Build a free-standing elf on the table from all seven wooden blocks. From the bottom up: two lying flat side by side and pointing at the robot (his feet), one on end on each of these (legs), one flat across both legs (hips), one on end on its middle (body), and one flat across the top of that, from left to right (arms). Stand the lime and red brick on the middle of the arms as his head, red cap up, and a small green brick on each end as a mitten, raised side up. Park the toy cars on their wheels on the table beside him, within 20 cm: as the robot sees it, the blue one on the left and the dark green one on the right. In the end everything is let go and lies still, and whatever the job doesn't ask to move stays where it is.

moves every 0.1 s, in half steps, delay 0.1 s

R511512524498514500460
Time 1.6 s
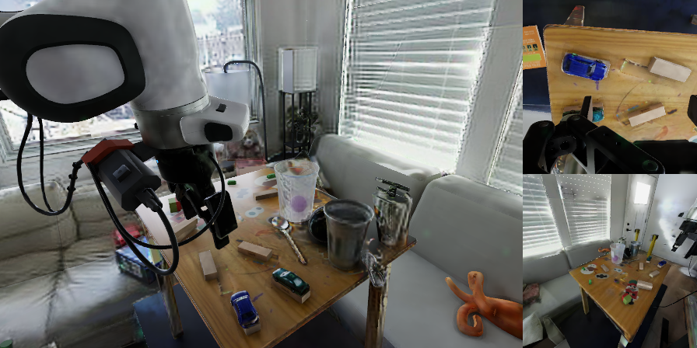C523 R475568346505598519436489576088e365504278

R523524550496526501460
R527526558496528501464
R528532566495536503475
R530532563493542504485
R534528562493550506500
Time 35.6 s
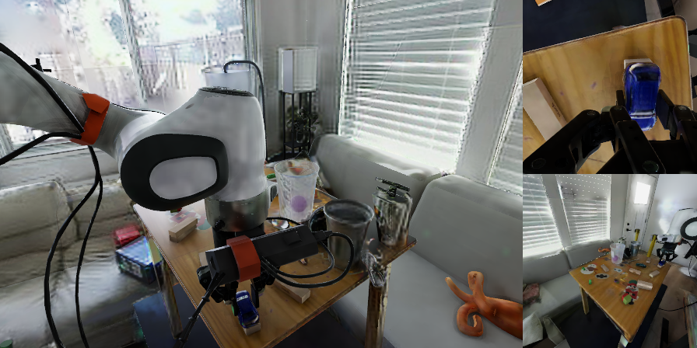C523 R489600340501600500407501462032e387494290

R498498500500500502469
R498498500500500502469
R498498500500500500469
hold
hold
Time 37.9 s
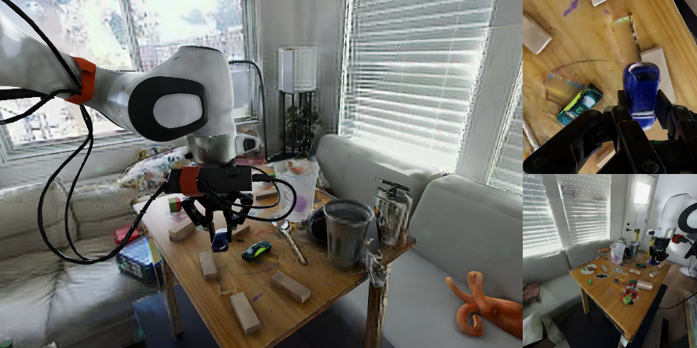C523 R476588373500600500400500503030e388493296

R485506575500530500490
R484508579500532500490
R485508583502534500490
R481508592502540498490
R486508577502532498490
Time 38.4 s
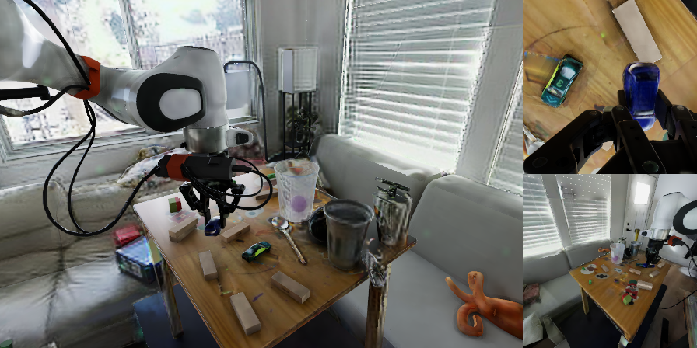C523 R471588386499600499402499521030e391492302

R485510581502532498490
R483512585502534500490
R482512596504538499490
R489512580504530499490
R485514585504532499490
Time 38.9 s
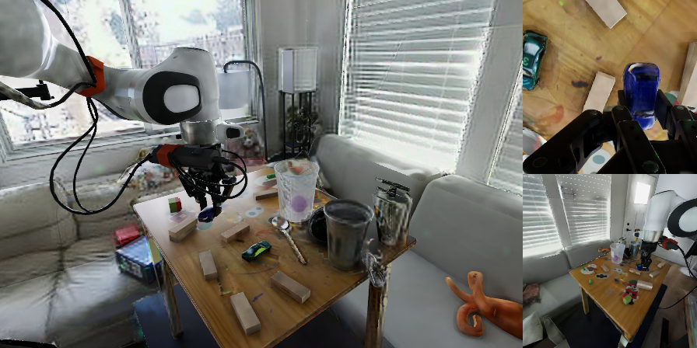C523 R466588400499600499407500538030e395491308

R484514587502534500490
R480516598502538500490
R485514581502530500490
R485524583502532500490
R487530583502534498490
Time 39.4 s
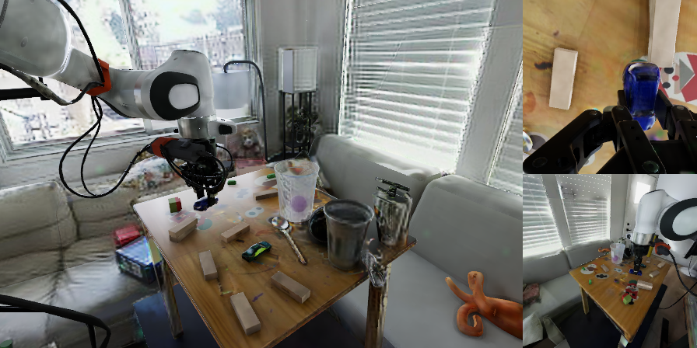C523 R461589413499600499415500553030e400491315

R487534585502536498490
R489532574502530498490
R498542556501520496490
R506546538501512496490
R509548525501508496490
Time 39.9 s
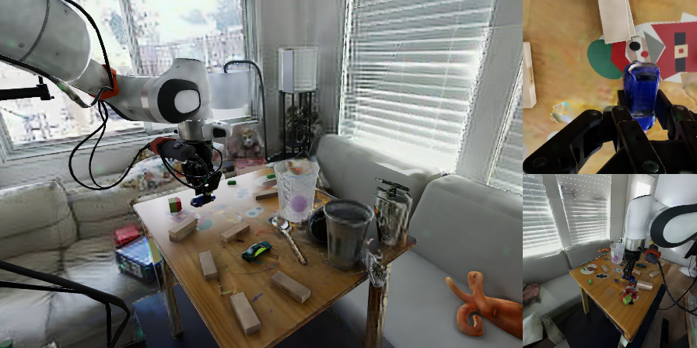C523 R457594425498600499424499565030e405493323

R508544519501506496490
R508538517501506496490
R505532513501506496490
R506528511501504496490
R506528509503504495490
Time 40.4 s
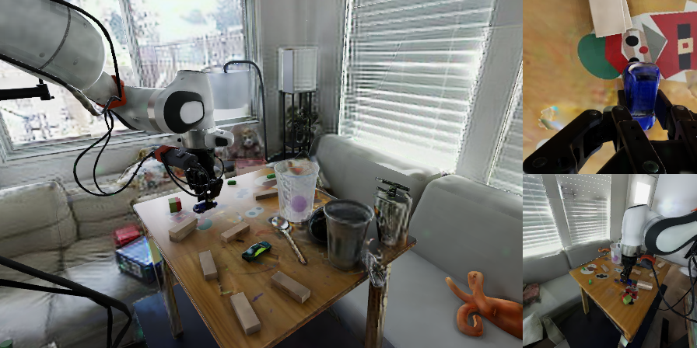C523 R457600427498600499425499566030e408493326

R506528507503504495490
R505530505503504493490
R505528503501504494490
R504524501501504494490
R502518500501504496490
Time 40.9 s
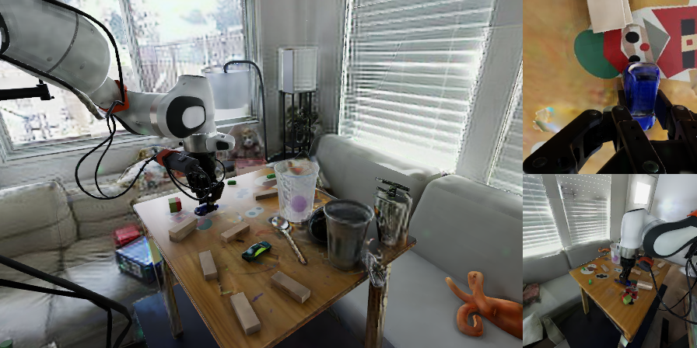C523 R457602428498600499425499566030e409494327

R502514502503504495490
R502512502503504495490
R502512500503504495490
R502512498
R501510496
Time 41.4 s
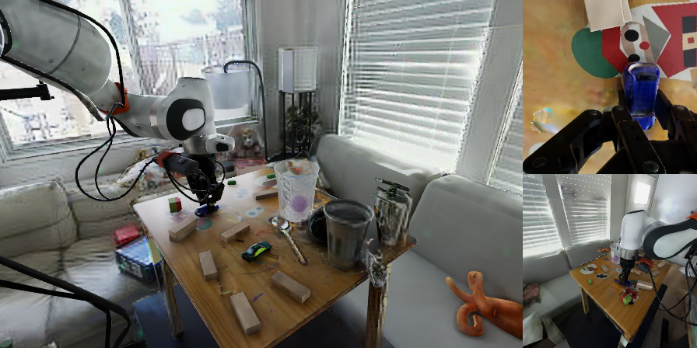C523 R457603428499600500426499567031e409494328

R503504495
R503500495
R503500495
R503500495
R501500496
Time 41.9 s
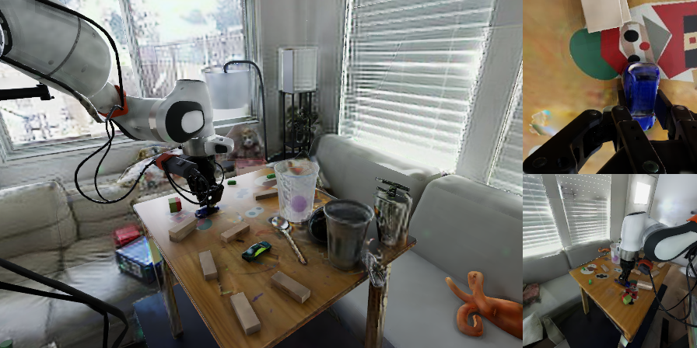C523 R457604428500600500426500568031e409494328

R501500496
hold
hold
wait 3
R498500500498500500519
R498500500498500500519
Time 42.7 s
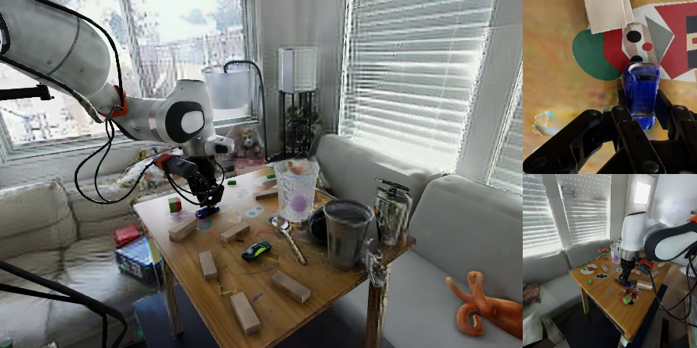C523 R458604428500600500427500568031e409494327

R498500500498500500519
R500498502500500500512
R501496504
R501496504
R501496504
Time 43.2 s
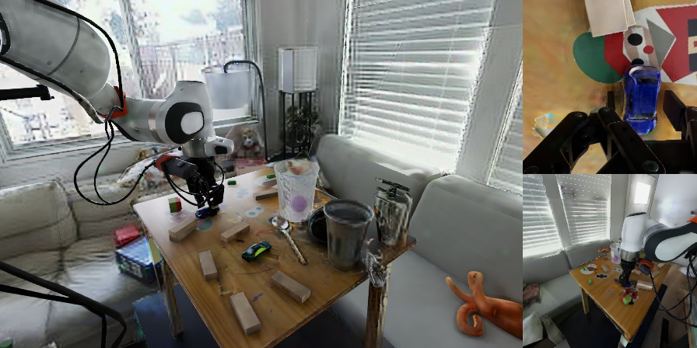C523 R458605428500600500426500568050e409494327

R501496504
R501496504
R501496504
R501496504
R500496502
R500472502
R498450500
R489424478498494500500
R478408454498488502500
R466418429498484502500
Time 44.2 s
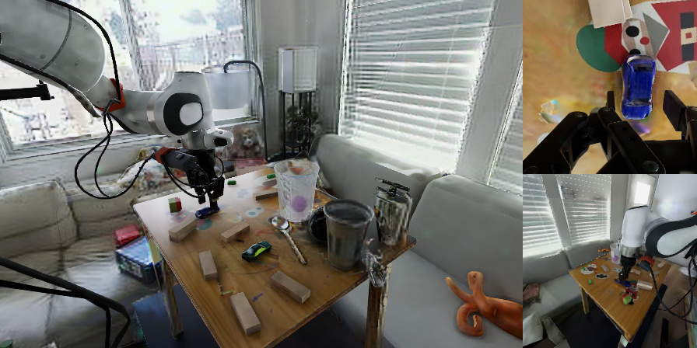C523 R458598428502600501426501567050e407493325

R459434413499482504500
R461460412499484504500
R457480405499484506500
R458492407499484506500
R459496413501484506500
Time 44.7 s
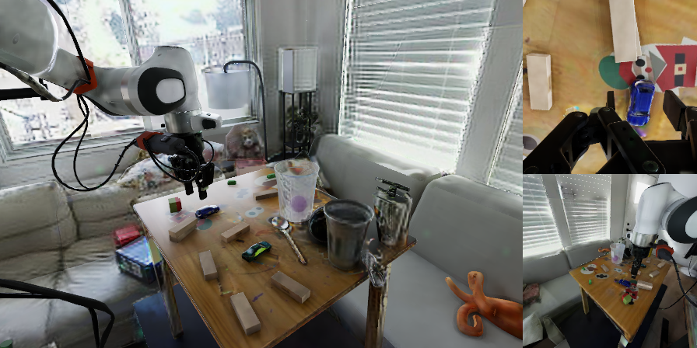C523 R453587416502600500421502561050e397491314

R465498430501488506500
R469512449501488506500
R474524463501488506500
R476534474501490506500
R482534481503490505500
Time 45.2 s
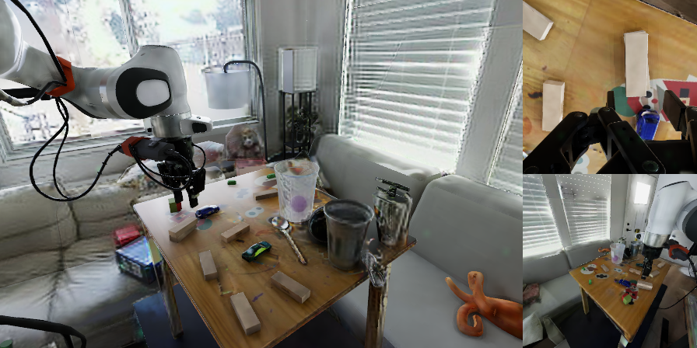C523 R450587406503600498417503556050e390491306

R485532489505492505500
R488528492505492505500
R488524492505492505500
R489522494505492505500
R487520495505494505500
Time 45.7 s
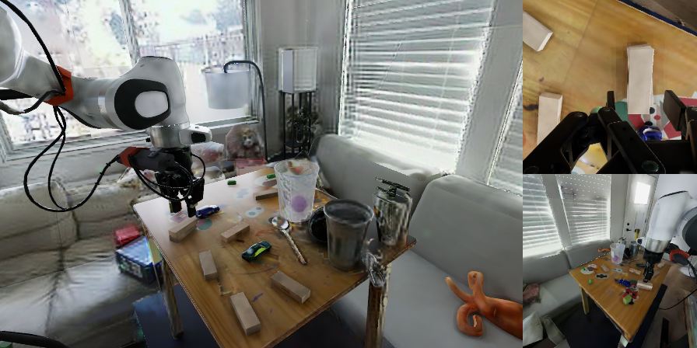C523 R449592404502600497415503553050e390491306

R489516496507494505500
R490512500507496505500
R490508500507496505500
R490504500505496505500
R490504500505496503500
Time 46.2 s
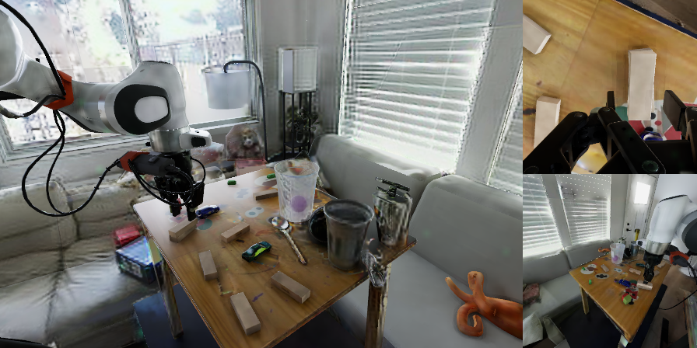C523 R449594403502600498415503552050e390492305

R490504500505496503500
R492504500505498503500
R496502499
hold
hold
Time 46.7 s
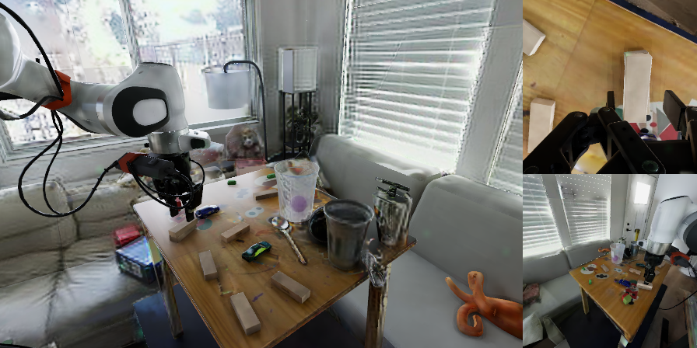C523 R447594403500600500414500551050e389492304

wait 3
R500510502
R500518502
R498524502
R498528502
R499528504
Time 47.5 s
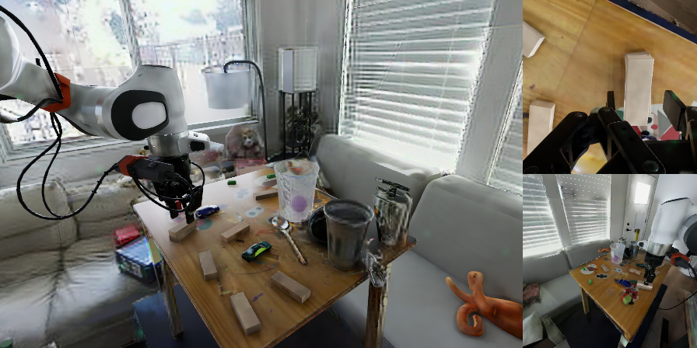C523 R447595403500600501414500551050e389492304

R501522506
R501522506
R501522506
R501520506
R501516506
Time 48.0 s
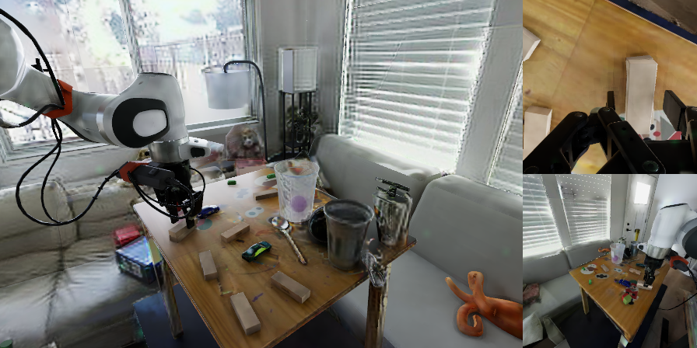C523 R447599403500600501414500551050e390492305

R499510506
R499508506
R499506506
R501506506
R501504506
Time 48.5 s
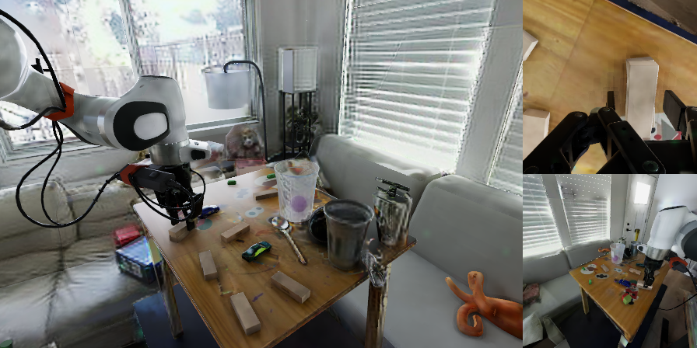C523 R447600403500600500414500551050e390491305

R501500506
R503498503
R503496503
R503496503
R502496502
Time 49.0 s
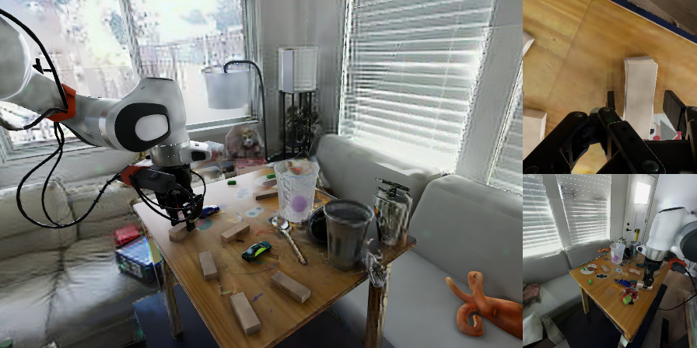C523 R447601403500600500414500551050e391491306

hold
hold
R503500495
R503500495
R503500495
R501500496
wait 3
R499500496498498500460
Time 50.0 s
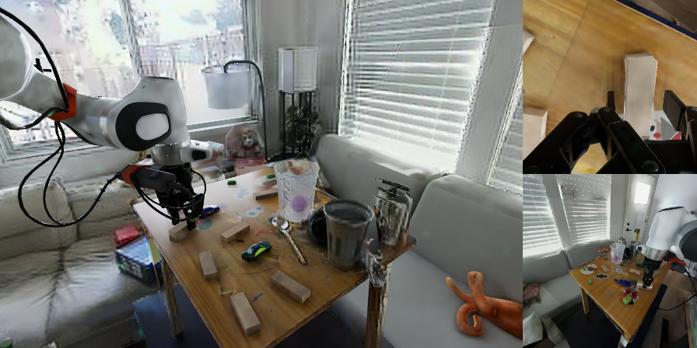C523 R447600404500600500414500552050e391491306

R499498496498498500460
R502498498500498500460
R502498500500498500464
R502498500500500500475
R502498500500500500475
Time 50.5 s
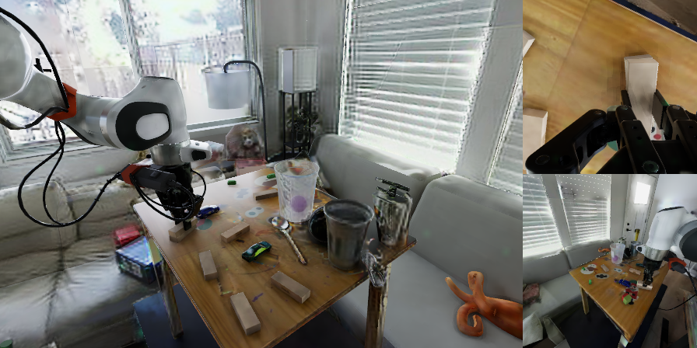C523 R447600403500600500414500552025e391491306

R502500500500500500475
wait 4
R500476500
R502450500
R528436506500506500490
R553430511502514500490
R577452516502522500490
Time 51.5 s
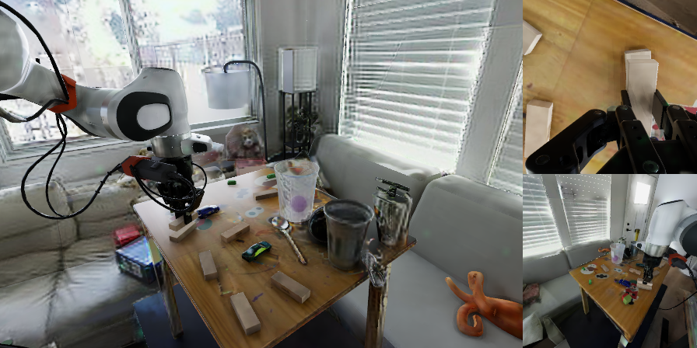C523 R449595404500600499415500552025e391491307

R590478520502526500490
R572498519500522500490
R571522524498522502490
R567532527498522502490
R561530528500520502490
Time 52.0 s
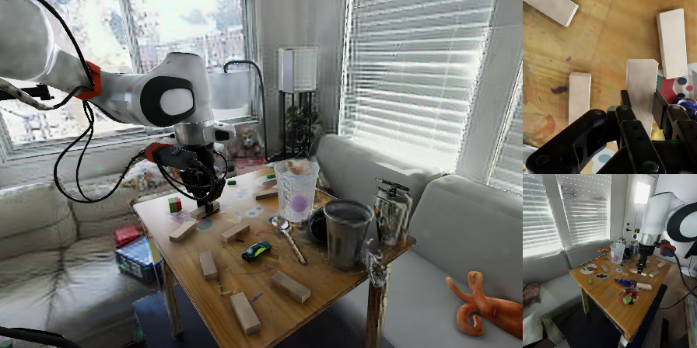C523 R463591405500600500422500562025e396491311

R549540526500514500490
R534542523502510500490
R521544522503506497490
R512540518503504497490
R512534516503504497490
